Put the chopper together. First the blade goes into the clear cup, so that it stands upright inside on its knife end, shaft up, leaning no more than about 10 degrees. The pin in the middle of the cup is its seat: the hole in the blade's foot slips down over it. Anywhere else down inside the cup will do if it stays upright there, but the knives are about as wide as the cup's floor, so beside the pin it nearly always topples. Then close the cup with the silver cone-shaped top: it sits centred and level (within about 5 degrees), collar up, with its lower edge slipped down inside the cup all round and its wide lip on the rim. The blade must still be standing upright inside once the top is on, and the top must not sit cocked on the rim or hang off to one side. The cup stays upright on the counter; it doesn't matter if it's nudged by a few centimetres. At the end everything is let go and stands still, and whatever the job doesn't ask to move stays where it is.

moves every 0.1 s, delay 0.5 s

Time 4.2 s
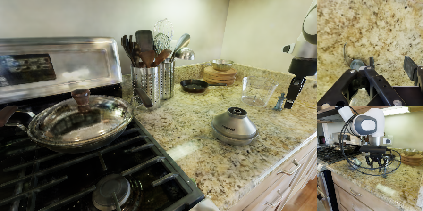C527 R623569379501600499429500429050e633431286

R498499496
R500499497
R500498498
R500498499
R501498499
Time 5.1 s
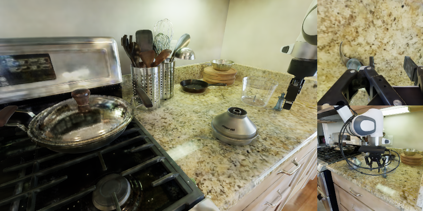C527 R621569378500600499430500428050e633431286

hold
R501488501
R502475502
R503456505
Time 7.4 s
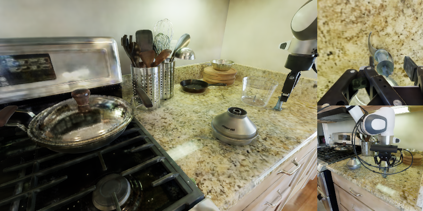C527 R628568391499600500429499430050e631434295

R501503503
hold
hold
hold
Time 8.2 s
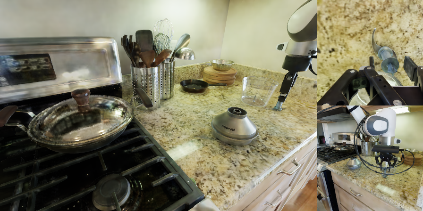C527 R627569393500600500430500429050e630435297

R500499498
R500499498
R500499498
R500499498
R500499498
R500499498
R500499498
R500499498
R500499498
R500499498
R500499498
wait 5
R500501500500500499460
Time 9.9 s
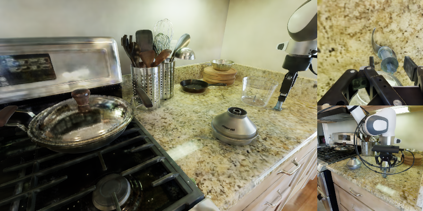C527 R627569393500600500430499429050e630435297

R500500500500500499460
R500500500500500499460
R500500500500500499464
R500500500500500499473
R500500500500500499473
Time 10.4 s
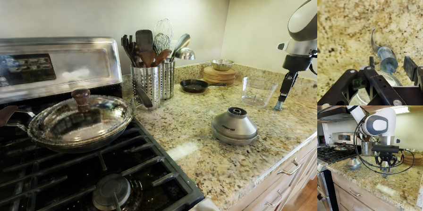C527 R627569393499600500430499429048e630435296

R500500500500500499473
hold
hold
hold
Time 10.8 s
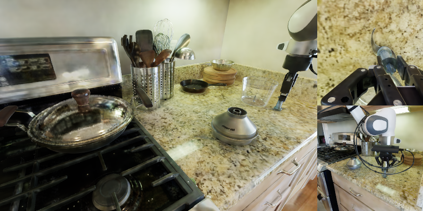C527 R627569393499600500430499429027e630435296

hold
hold
hold
hold
hold
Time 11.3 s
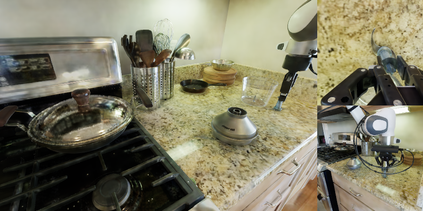C527 R627569393500600500430500429027e630435296

R503491498
R504482497
R506464494
R507448492
R506432491
R505421492
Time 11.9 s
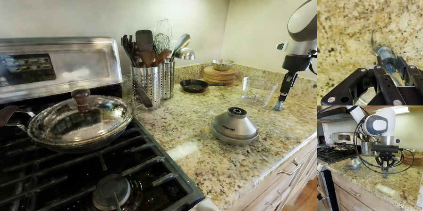C527 R627569393500600500430500429027e630435296

R498420502
R491423511
R476451531
R463479548
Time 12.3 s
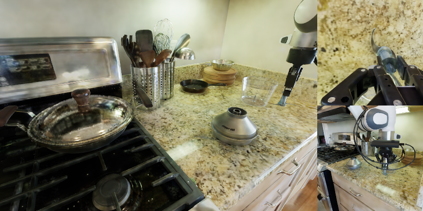C527 R629560392501600499430500428027e633433291

R457503555
R455519558
R461522551497501501490
R468519544497501502490
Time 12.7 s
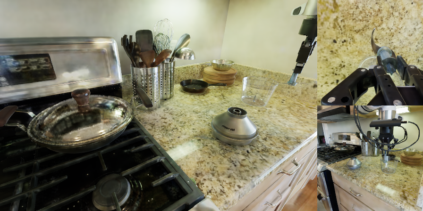C527 R629540391500600500430500429027e637429279

R478512531498501502490
R485505520498500503490
R489502512499500503490
R490500508499500503490
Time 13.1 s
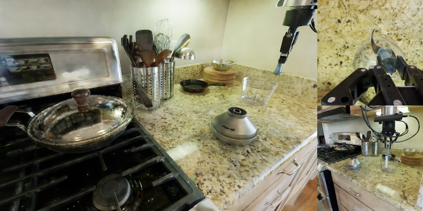C527 R621533401502600502430503428027e633431286

R490501507499500503490
R491502506499500503490
R492502505499500503490
R495503504
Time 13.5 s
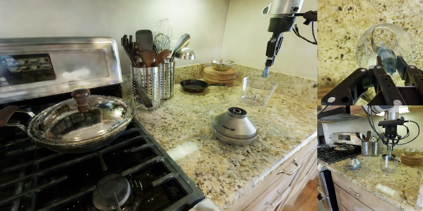C527 R615538410503600501430503429027e628435296

R498502503
R500501502
hold
hold
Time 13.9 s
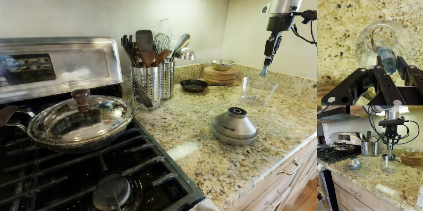C527 R614537411502600501429502429027e628435297

hold
hold
hold
hold
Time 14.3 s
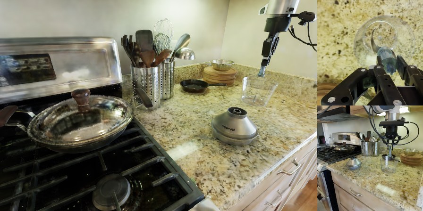C527 R612538412500600500429500429027e627436298

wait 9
R499511498
R499522498
R498539498
R498553501
R499555504
R500552505
R501538506
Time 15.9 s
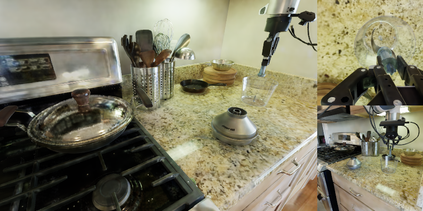C527 R613538412500600500430500429027e627436299

R500526507
R500514507
R499508507
R499506506
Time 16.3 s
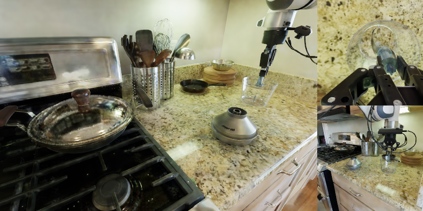C527 R612550410500600498429499429027e626438301

R499505506
R500505506
R500505506
R500506504
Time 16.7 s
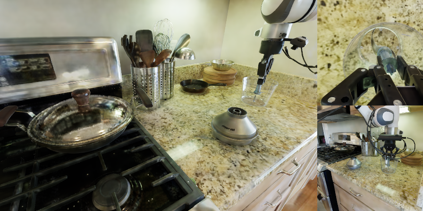C527 R612557410501600498429499429027e625440304

R500505503
R500504501
hold
hold
hold
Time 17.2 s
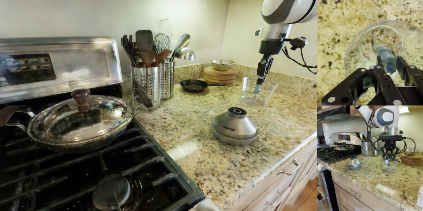C527 R612558411500600499430500429027e625440304

hold
hold
hold
hold
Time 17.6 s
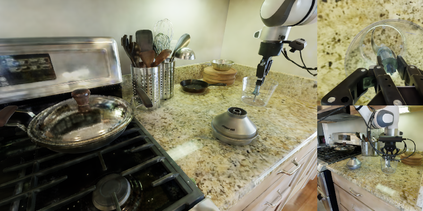C527 R612559412500600500430500429027e625440305

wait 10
R500500499
R500501499
R500502499
R500503499
R500504499
R500505499
R500505499
R500506499
R500506500
R500508500
R500511501
R500513501
R500515502
R500516502
R500517502
R500514502
R500511502
R500508503
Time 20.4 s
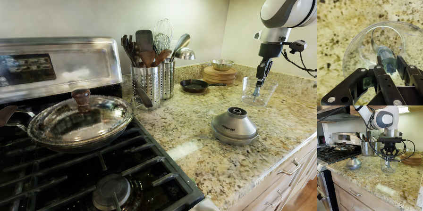C527 R612560411500600500430500429027e625440305

R500506503
R500505502
R500504502
R500502502
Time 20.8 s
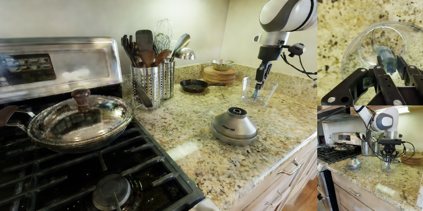C527 R612563411500600500430500429027e624441306

hold
hold
hold
hold
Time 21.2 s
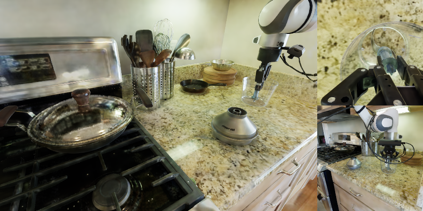C527 R612565411500600500430500429027e624441307

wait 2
R500500501500500500523
R500500501500500500523
R500500501500500500523
R500500500499500500515
R500500500499500500505
hold
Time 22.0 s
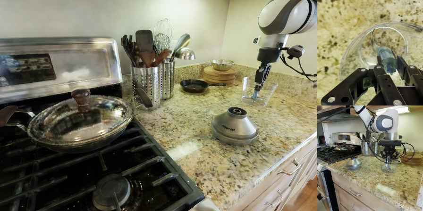C527 R612565411500600500430500429027e624442307

hold
R500499498
R500499498
R500499497
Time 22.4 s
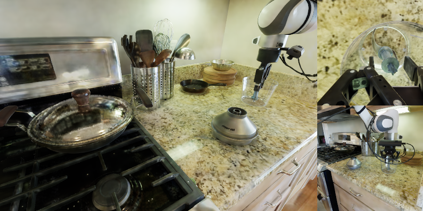C527 R612565412500600500430500429050e624442308

R500499497
R500499498
hold
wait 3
R500491499
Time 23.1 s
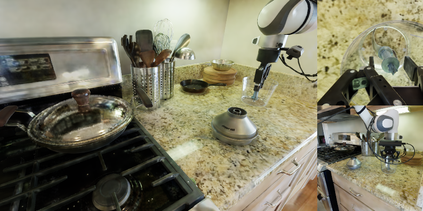C527 R612565412500600500430500429050e624442308

R500482499
R500465499
R501451499
R500433495501500500536
R499421492501500499536
R485436473501500498533
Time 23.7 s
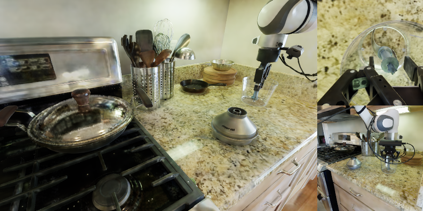C527 R612565412500600499430500429050e624442308

R471456455501501497523
R457485440501501496513
R450506430501501496500
R450517425501501496500
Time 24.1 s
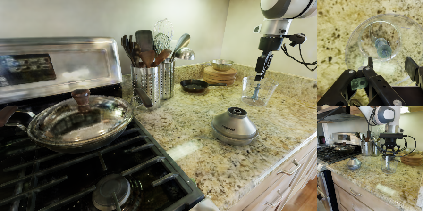C527 R611551412498600499430498428058e625439303

R453520427503502497500
R455520429504502497500
R455518431505502498500
R455517432505502498500
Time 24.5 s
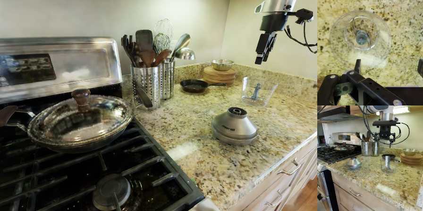C527 R600537403497600498431496428086e628434292

R455517433505502498500
R461525441505502498500
R467533449506502499500
R481539466505502499500
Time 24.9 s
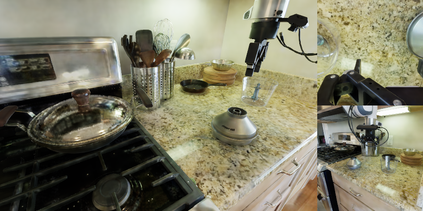C527 R582543382498600495431495428086e628431283

R491542480505502499500
R499534493504501499500
R502527500504501499500
R502517502504501499500
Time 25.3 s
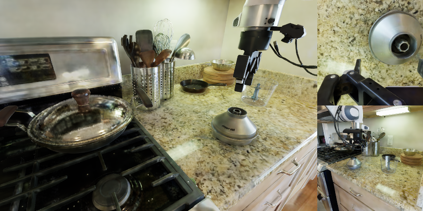C527 R566549362499600495431496428086e627430277

R502510503504501499500
R502505503504501499500
R502503503504501499500
R502503503504501499500
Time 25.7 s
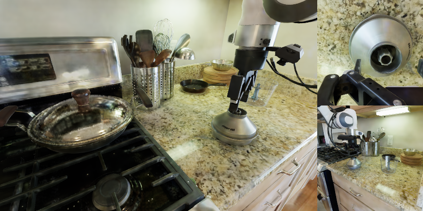C527 R562559354499600496430497428086e625430277

R502503503504501499500
R502503501503501499500
R501503499
hold
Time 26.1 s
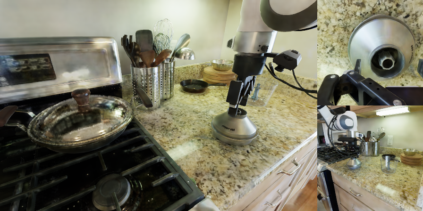C527 R562561354499600496430497428086e624430279

hold
hold
hold
hold
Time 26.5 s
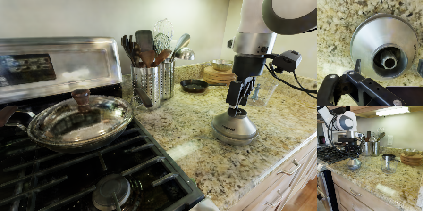C527 R562562355500600499430499429086e624430279

hold
hold
hold
R500499500500500501460
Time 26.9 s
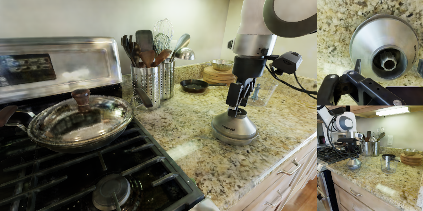C527 R562562355500600500429500429086e624430279

R500499500500500500460
R500499500500500500460
R500499500500499500460
R500499500500499500460
R500499500500499500460
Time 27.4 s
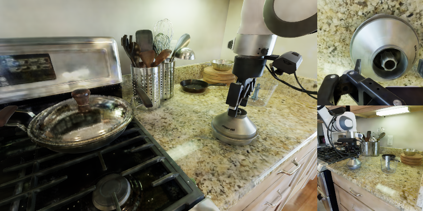C527 R562562355500600500429500429086e624430279

R500499500500499500460
R500499500500499500460
hold
hold
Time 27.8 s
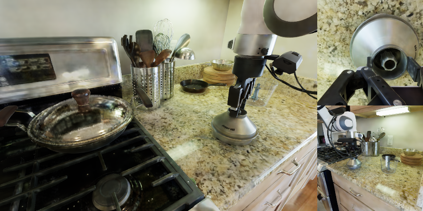C527 R562562355500600500429500429057e624430279

hold
hold
hold
hold
hold
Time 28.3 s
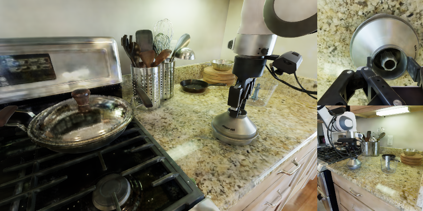C527 R562562355500600500430500429057e624430279

hold
R501490501
R502481502
R507466508
R513454513
R525446528
R535443539
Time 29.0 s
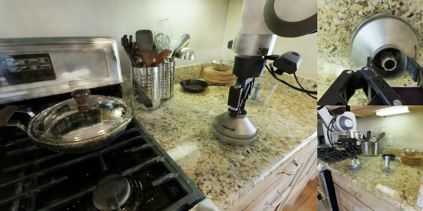C527 R562562355500600500430500429057e624430278

R543444548
R546447552
R547452555
R546456556
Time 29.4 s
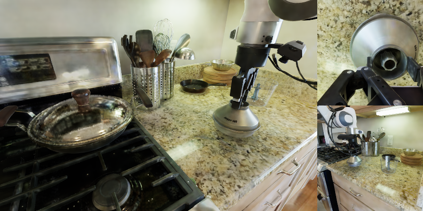C527 R563554357500600501430500428056e627429275

R547468559
R548478564
R549494568
R550506571497500498490
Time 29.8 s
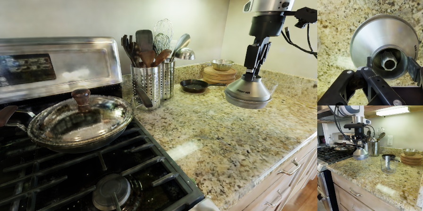C527 R576537370499600501430500429056e633429272

R546515568497500498490
R541519565497500499490
R529524553497500500490
R518527543497500501490
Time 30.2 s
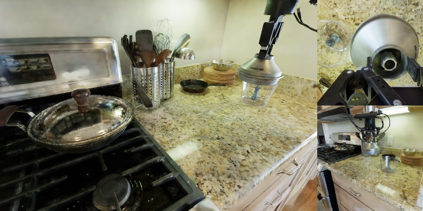C527 R590525384499600502430501429056e634429274

R506525529497500502490
R498522521498500502490
R494515515
R493509512
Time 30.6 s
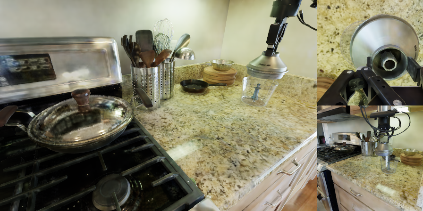C527 R609527403501600502430503429056e631431287

R493505510500501503490
R493504509500501503490
R493505509500501503490
R495505508
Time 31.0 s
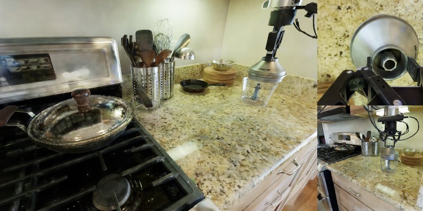C527 R614533410503600500430502428056e629434295

R497505506
R499503504
R500501502
hold
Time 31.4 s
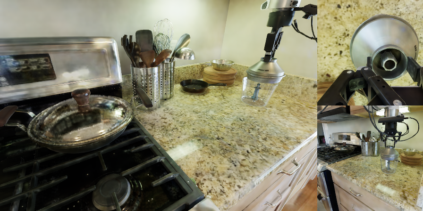C527 R613534411502600500430501429056e628435296

R499498499
R499499498
R499499498
R500499497
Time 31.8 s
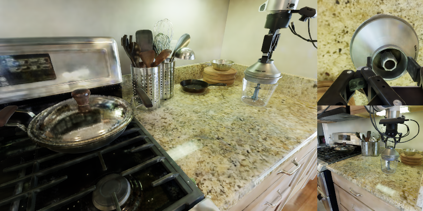C527 R612535413501600500430500429056e628436298

R500499498
R500499498
R500499498
R500499498
R501499498
R501499498
R501499498
R500499498
R500500498
R500500497
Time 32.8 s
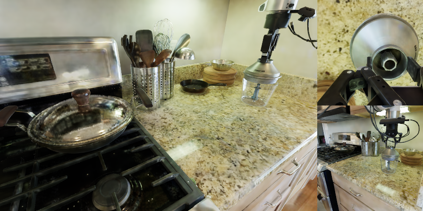C527 R612535413500600500430500429056e628436298

R500501497
R501501497
R501502498
R501504498
R501505499
R501506500
R500506501
R500506502
R500506503
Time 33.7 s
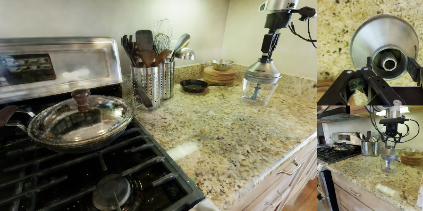C527 R612535413500600500430500429056e628436298

R500507504
R500507505
R499508505
R499508505
